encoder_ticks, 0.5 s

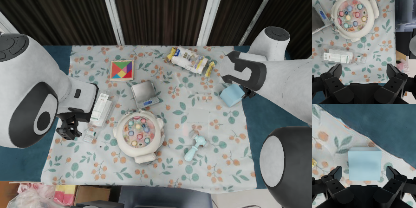R joints 2 26 -6 -114 3 139 0, 609 -286 94, 0 0 -100, -78 -63 1, 85. L joints 1 -42 -1 -154 0 112 46, 325 253 301, 0 1 -100, -100 0 0, 85. Camera 159 -7 857, 40 7 -91, 13 -99 -2
2073,2340,1982,754,2086,3628,2054,85,2058,1576,2041,294,2048,3325,2566,85

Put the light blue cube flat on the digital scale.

2067,2413,1991,761,2098,3694,2046,81,2058,1576,2041,294,2048,3325,2566,85
